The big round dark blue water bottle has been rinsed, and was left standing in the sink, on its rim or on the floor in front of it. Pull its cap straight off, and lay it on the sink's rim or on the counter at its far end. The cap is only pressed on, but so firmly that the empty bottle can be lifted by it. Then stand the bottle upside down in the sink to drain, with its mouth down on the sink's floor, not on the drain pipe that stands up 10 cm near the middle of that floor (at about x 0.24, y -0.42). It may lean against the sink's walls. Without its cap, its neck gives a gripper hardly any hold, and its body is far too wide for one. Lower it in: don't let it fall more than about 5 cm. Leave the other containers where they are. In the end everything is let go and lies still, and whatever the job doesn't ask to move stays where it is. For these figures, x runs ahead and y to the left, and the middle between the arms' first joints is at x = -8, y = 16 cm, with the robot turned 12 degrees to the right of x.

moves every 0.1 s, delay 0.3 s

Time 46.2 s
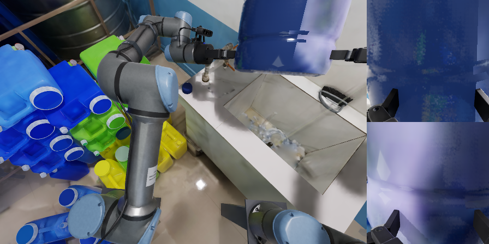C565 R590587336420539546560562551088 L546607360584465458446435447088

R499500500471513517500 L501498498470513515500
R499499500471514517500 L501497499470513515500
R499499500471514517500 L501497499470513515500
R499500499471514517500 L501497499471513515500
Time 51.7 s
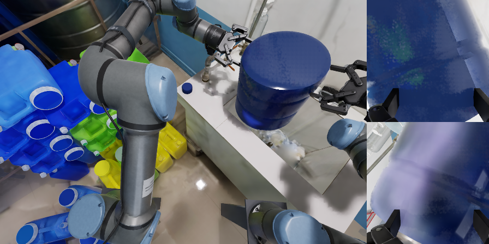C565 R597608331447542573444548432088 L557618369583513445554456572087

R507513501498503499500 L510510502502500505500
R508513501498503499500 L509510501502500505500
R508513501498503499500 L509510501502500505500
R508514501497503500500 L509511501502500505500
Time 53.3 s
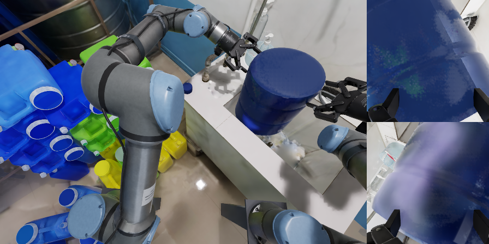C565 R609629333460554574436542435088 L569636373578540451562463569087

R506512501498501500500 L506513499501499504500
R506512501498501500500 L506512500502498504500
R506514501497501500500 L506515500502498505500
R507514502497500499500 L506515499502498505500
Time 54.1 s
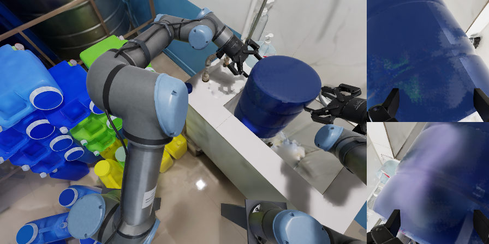C565 R614639334463560571434538434088 L573644374575550456563467570087

R505512502498501500500 L505512498501498504500
R505512502498500500500 L504513498502498504500
R506514502497500499500 L505515498502498505500
R506513502 L505513498502498505500
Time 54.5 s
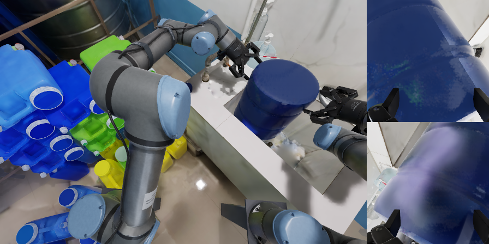C565 R616644334464562569434536434088 L574649375573555459563469571087

R506514502498500499500 L505514498502498505500
R505513503498500500500 L504515498501497505500
R505513503497500500500 L505515498502498505500
R504509502 L504511498501498503500
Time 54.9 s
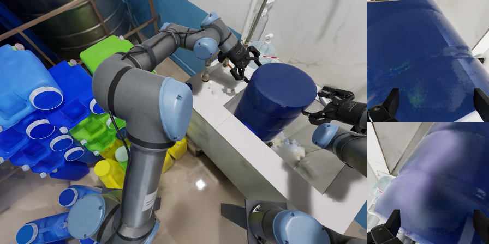C565 R618650335465565567434534433088 L575655374570561464563471572087

R504510502499499500500 L504512498501499503500
R504511502499499499500 L503512497501498504500
R504514503498499499500 L503515498502497505500
R505513503 L503515497502497505500
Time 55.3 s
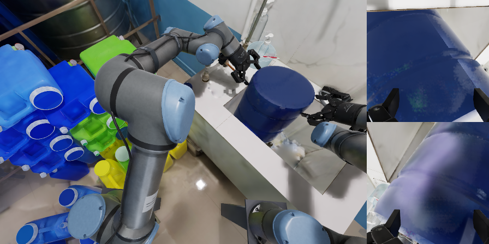C565 R620655336465567565434532431088 L576659375568566467562473573087

R504514504498499500500 L503513498502497505500
R505514504498499499500 L504513498503498505500
R504513503 L503514498502497505500
R504513503499499499500 L503515498502497504500
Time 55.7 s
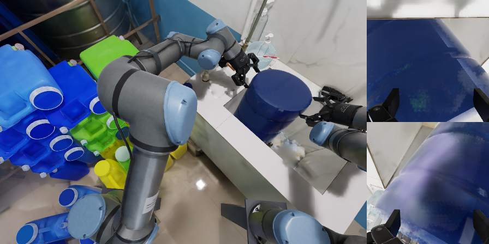C565 R622660336465569563435530430088 L577664374565571471561475575087

R504514503499498499500 L501516499502497505500
R504515504 L500516500503497505500
R504516503498499499500 L500516499503497506500
R504516503 L500516499503496505500
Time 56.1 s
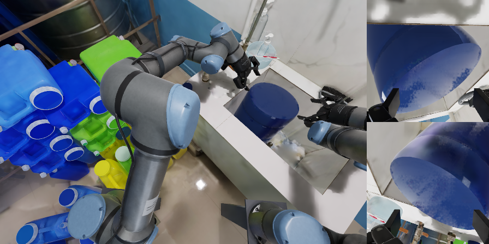C565 R623665337465571561436529429088 L578668373562575475560476576087

R504515504498499499500 L501516499503497505500
R502512504 L501514499502497504500
R502512504499498499500 L500513499502497504500
R501513504499498499500 L499514499503497505500
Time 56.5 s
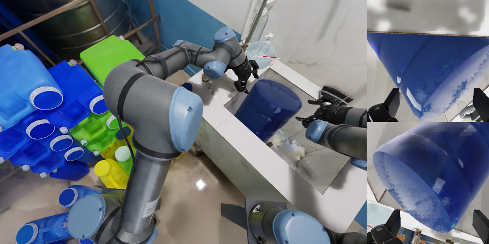C565 R624671338464573559438528427088 L578674373557580481558477578087

R502516504499498498500 L499516499504497505500
R502515504 L499515499504496505500
R502515504499498498500 L499515499503496505500
R502513505 L499514499503496505500
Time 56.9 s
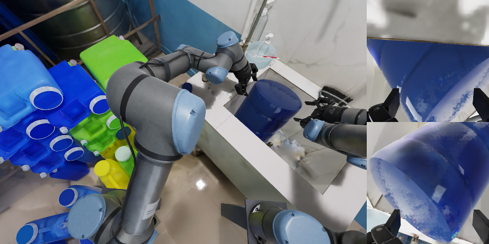C565 R625676340464574557440528425088 L578678373553584486557477579087

R501510504 L500510500502498504500
R500509503 L500510500
R500509502 L500510499501499501500
R499510502 L500511499
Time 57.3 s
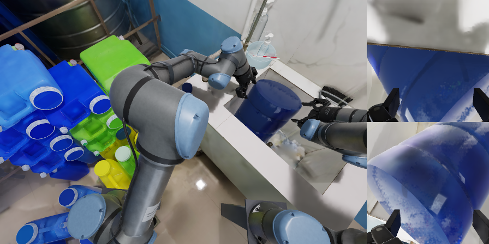C565 R625681341464576555442528424088 L578683372549587492554477581087

R499509502500499499500 L500511499
R499507502 L501510500500500501500
R500507501 L500509500
R500506502 L500508500501499501500
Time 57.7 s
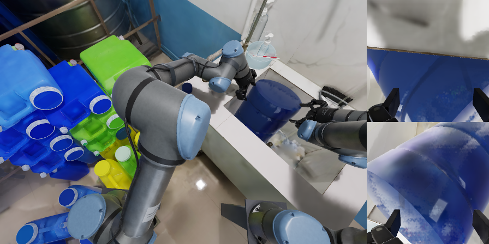C565 R625685342464576555442528424088 L578686372548588494554476581087

R499506502 L500507500
R499505502 L501507499
R499505501 L501507499
R498506500 L500506499500500501500
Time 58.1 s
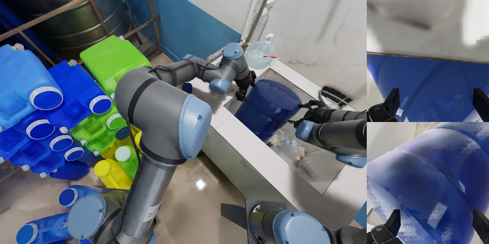C565 R625687343464576554443528423088 L579688372547588495554476581087

R498506500 L500506500
R498507499 L500506499
R498507498 L501506499
R498508498 L500506499
